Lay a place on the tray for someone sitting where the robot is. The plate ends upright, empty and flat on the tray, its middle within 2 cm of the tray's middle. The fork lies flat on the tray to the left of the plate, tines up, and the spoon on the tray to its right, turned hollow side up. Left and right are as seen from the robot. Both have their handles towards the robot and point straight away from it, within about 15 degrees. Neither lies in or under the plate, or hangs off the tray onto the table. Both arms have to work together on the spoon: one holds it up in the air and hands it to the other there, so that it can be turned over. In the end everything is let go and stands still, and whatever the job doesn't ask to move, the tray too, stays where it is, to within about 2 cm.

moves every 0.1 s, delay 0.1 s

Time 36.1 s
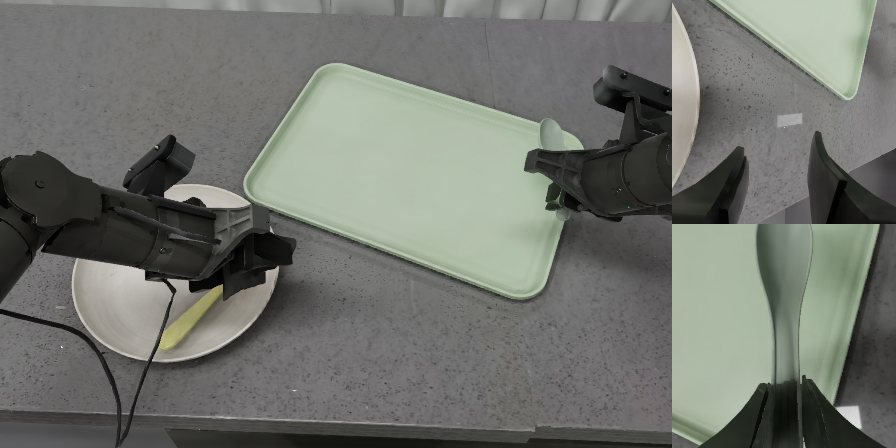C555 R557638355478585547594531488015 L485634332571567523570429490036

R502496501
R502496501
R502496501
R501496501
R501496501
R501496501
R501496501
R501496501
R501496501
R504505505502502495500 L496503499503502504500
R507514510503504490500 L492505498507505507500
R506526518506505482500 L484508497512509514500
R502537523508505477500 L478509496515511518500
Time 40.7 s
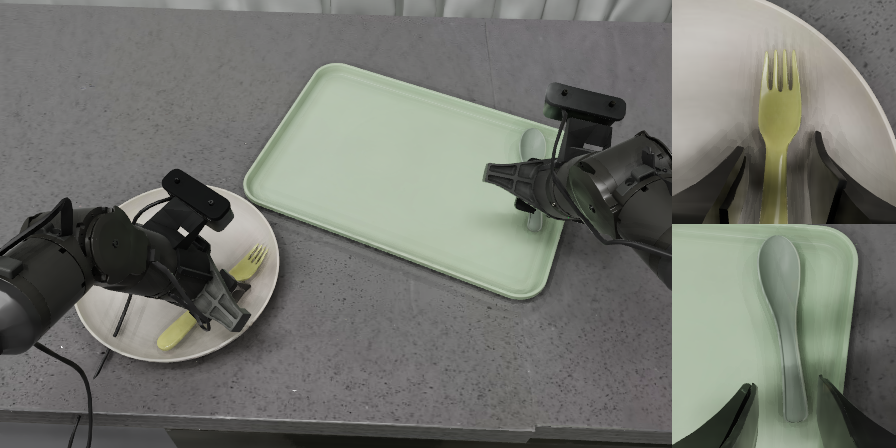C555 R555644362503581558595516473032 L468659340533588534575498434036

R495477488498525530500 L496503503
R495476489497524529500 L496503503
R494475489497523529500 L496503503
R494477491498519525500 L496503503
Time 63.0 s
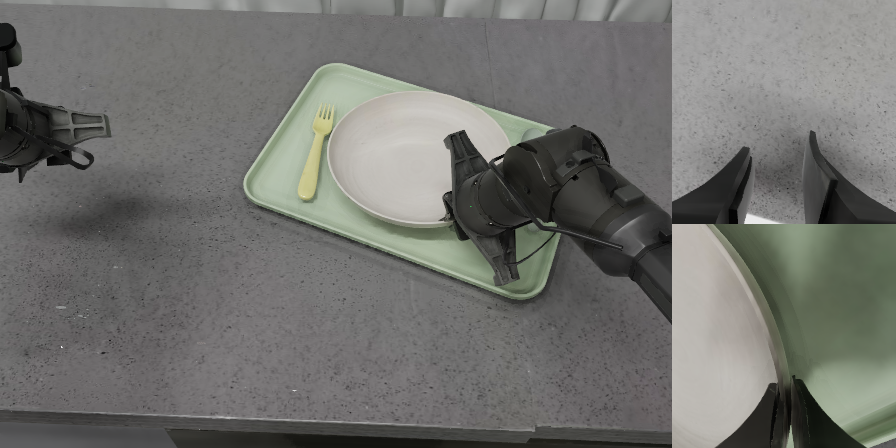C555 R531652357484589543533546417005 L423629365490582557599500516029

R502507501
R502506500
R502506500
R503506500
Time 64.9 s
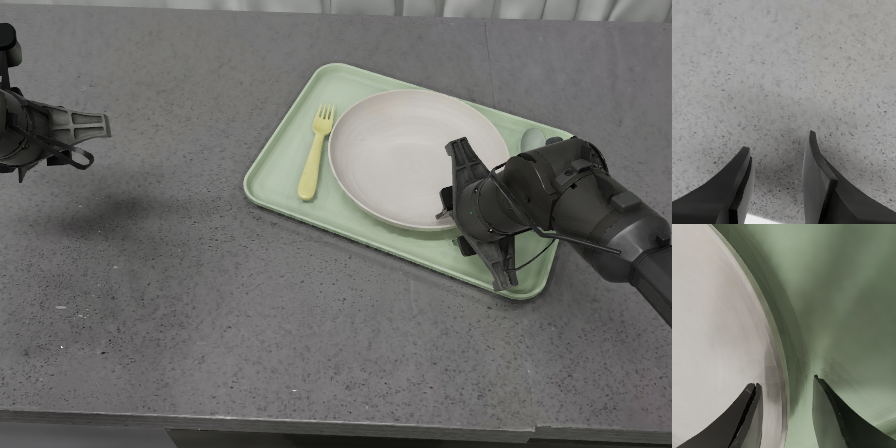C555 R532654357484589542532545417027 L423629365490582557599500516029

R499499502
R499499502
R499499502
R499499502
R502486496
R504474490
R507453483
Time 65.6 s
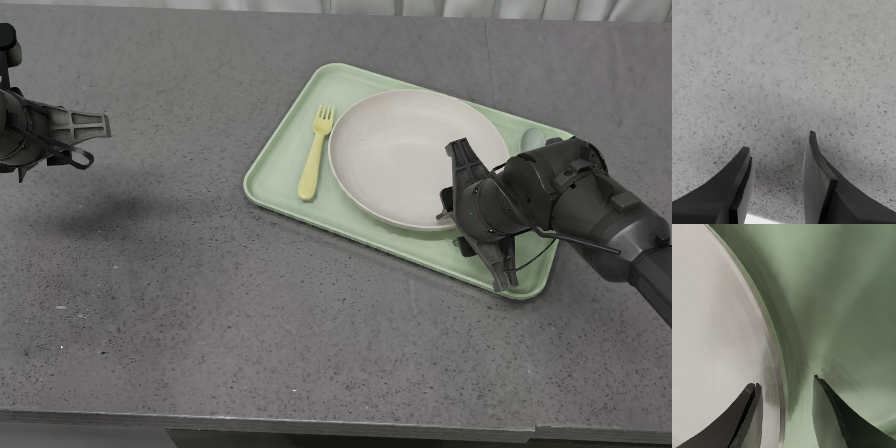C555 R532654356484589542532545417027 L423629365491582557599500516029

R509435479
R509435479
R509445480
R506468487
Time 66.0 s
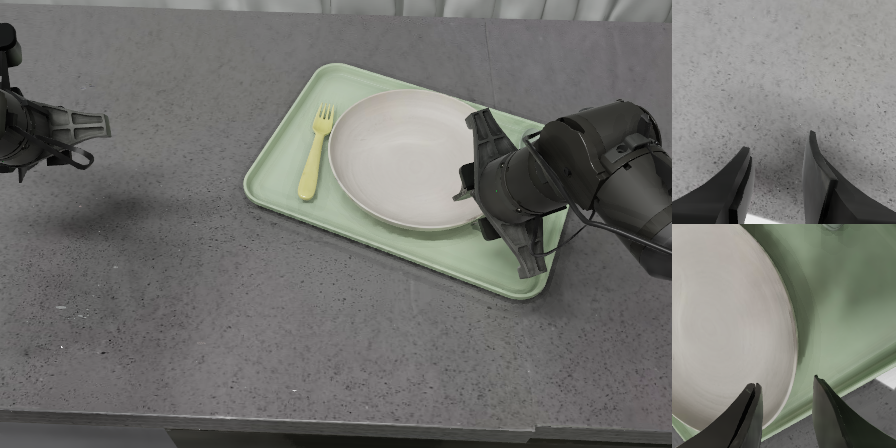C555 R534636351483589543532546417027 L423629365491582557599500516029

R503485493
R501494497
R501496499
R501496499
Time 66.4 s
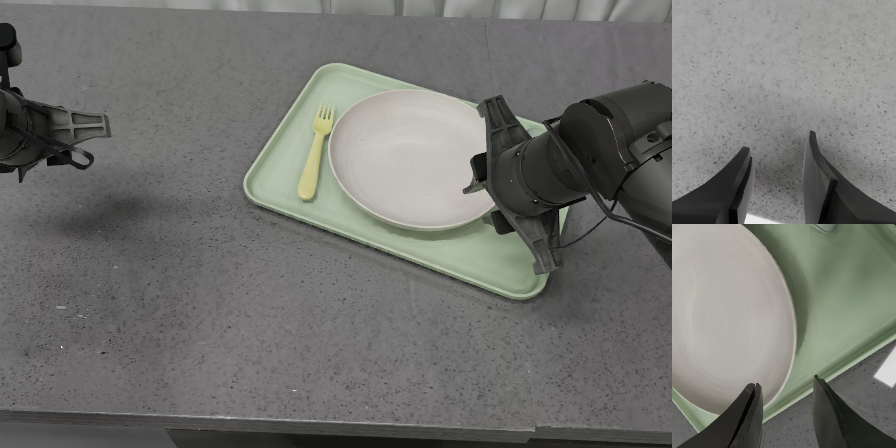C555 R535631348484589543532546417027 L423629365491582557599500516029

R500496499
R500496499
R500495499
R500496499
R500496499
R500495500
R500495499
R500496499
R500496499
R500496499
R500496499
R500496499
R500496499
R500496500
R500496500
R500498500
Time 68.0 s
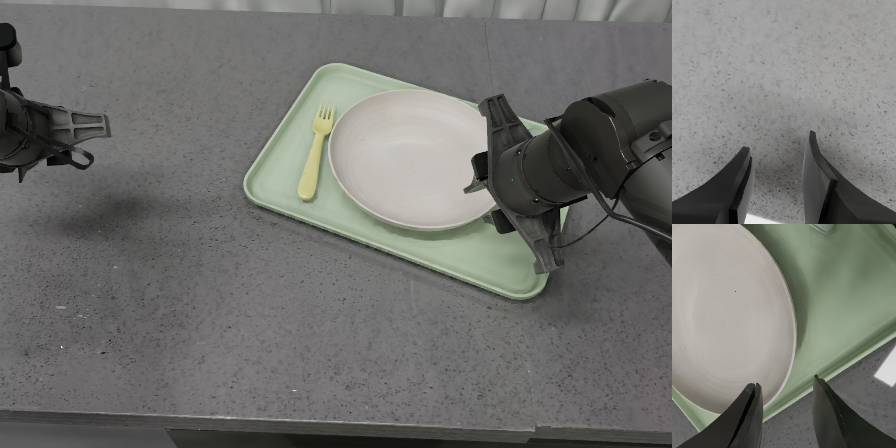C555 R535631348484589543531546417027 L423629365491582557599500516029

hold
hold
hold
hold
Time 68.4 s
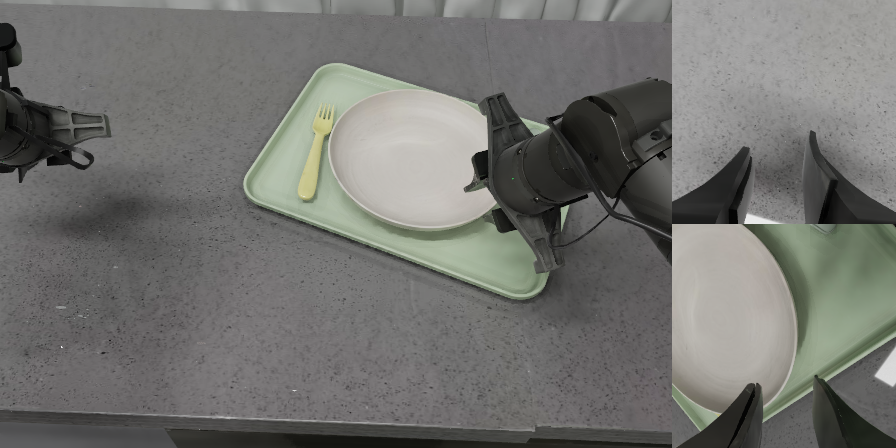C555 R535630348484589543531546417027 L423629365491582557599500516029

done
